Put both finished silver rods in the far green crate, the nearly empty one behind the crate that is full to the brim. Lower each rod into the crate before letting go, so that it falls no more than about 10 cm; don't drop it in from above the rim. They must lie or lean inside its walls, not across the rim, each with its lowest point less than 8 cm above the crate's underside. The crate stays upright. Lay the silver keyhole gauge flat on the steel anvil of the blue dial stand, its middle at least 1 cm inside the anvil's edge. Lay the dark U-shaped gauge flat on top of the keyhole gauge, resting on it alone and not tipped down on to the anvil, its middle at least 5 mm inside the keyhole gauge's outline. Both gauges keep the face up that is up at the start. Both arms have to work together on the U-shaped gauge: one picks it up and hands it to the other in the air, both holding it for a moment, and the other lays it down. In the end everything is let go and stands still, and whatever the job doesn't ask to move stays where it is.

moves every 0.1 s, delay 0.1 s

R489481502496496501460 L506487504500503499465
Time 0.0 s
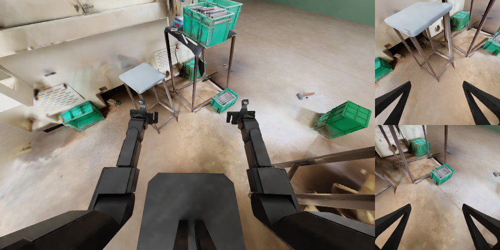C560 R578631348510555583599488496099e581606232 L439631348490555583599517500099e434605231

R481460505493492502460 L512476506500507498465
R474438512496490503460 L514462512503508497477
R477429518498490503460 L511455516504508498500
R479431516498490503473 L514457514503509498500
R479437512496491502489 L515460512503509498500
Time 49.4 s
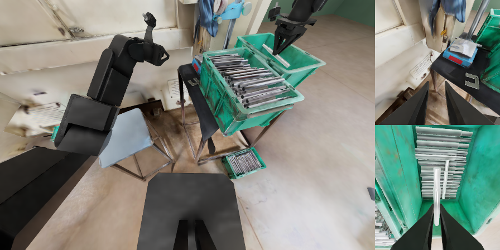C560 R583554364502600495592500538011e603486293 L471561377552547571581500441029e409572283

R505530501
R504519500
R504513501
R503511503
R503514502e503512502
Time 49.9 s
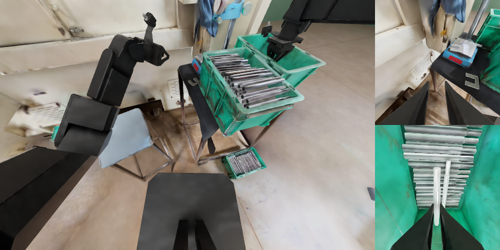C560 R584566364502600495593500538011e604492295 L471561377552547571581500441029e409572283

R503514501e503512502
R500509501
R501502503
R501501504
R502503503
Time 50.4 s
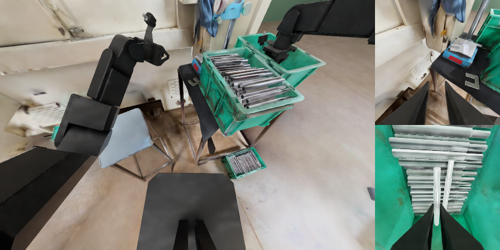C560 R585572364502600494592500538011e604496296 L471561377552547571581500441029e409572283

R502505503
R501503503
R501499503
R500497503
R500496503
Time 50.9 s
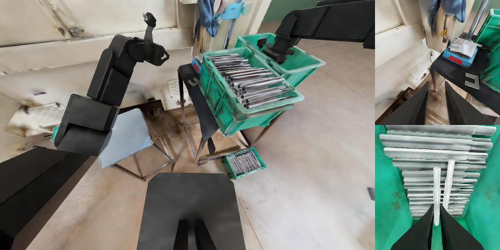C560 R585575364502600494593500538011e604498296 L471561377552547571581500441029e409572283

R500496504
R500496503
R500496503
R499497502
R499498502
R499498502
R500498501
hold
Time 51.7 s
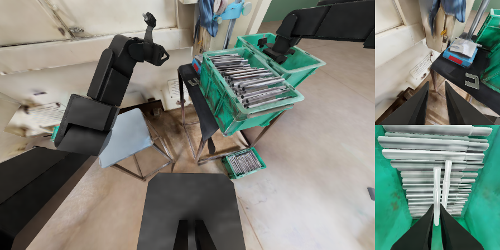C560 R586575364502600494593500537011e604498296 L471561377552547571581500441029e409572282

hold
hold
R499500500500500500519 L507498487505497501538
R499500500500500500519 L514495475509494502538
R499500500500499500517 L523496465510496501525
R499485499 L526494464510497500505
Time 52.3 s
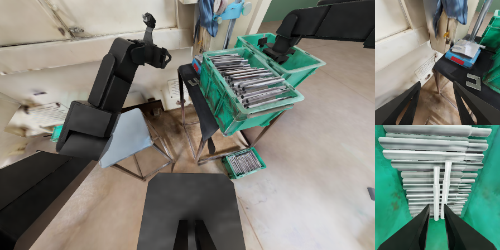C560 R586575364502600494593500537027e604497296 L471560373544542579585507448064e410576279

R499470498 L528491464511496500500
R498461500 L528493465510497500500
R497458500 L529495463510497500500
R498463496 L526494464511496501500
R498466496 L527494464509497500500
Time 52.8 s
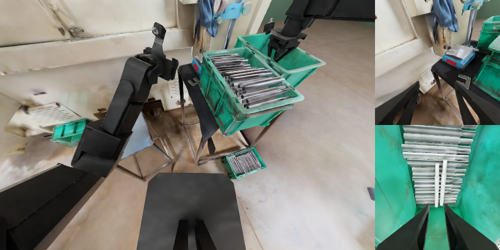C560 R585561364504600494593499538029e605491294 L479557359533528590590518462067e416586271

R493464494 L519497478505500499500
R489464492 L511498490
R488468492 L503500498
R482473490 L502501499
R475476487e494478493 L502501499
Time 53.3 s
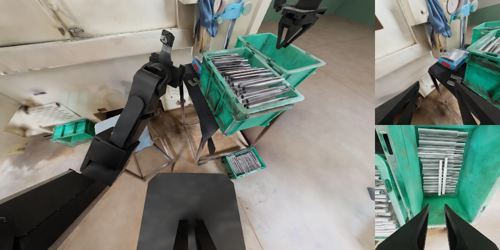C560 R582545362503600495593499536029e605483290 L485555352531521593591521464067e420591267

R474480487e492478494 L502501499
R474485487 L501501499
R465494486 L501501499
R465499485498497499500
R463498486499497499500
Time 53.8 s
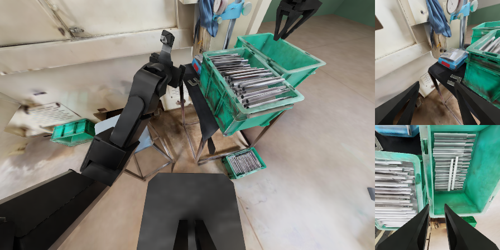C560 R570538357502600495594500535029e603476288 L485556352531521592591520464067e420591267

R462498486
R462498485499497500500
R461498485499496500500
R461498485
R462498485
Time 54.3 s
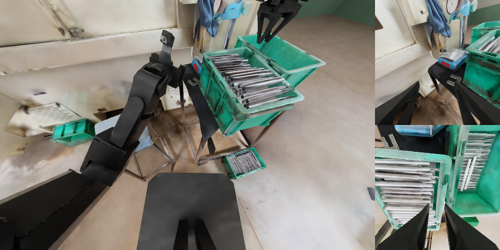C560 R555538351502600494594500534029e597473290 L485556351532521592591520464067e420591267

R461498485500497500500
R461498487
R463498487500497500500
R462499492499496499500
R461500496499495499500
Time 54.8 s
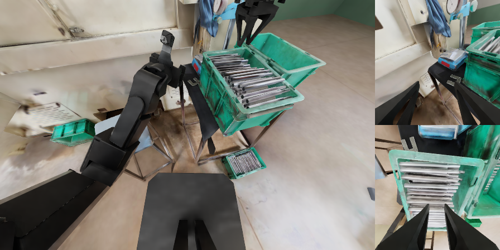C560 R538538347502600495593500536029e588471294 L485556351532521592591520464067e420591267

R463501499499496499500
R466502504498497500500
R466504508497497500500
R466507509497497500500
R464510508496497499500
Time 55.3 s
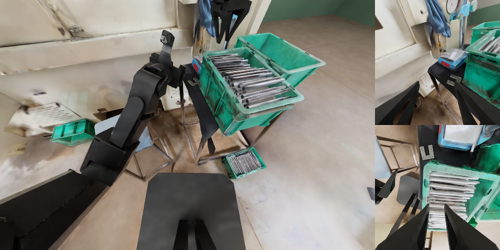C560 R521537348504600495590499543029e574470298 L485556351532521592591520464067e420591267

R464509510496497499500
R466508511497497500500
R470514514498497500500
R475519518498498500500
R482519515498499499500
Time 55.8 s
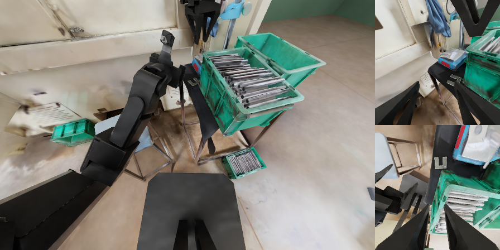C560 R505540353505599492587499549029e558474304 L485556351532521592591520464067e420591267

R489525517497499499500
R493528522
R496532523498501499500
R496535519
R496534520499500498500
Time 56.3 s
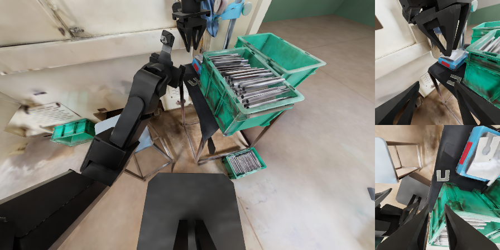C560 R499550362506599490585501553029e547484309 L485556351532521592591520464067e420591267

R496532519
R498537513498501499500
R501536509
R502535506
R501522502
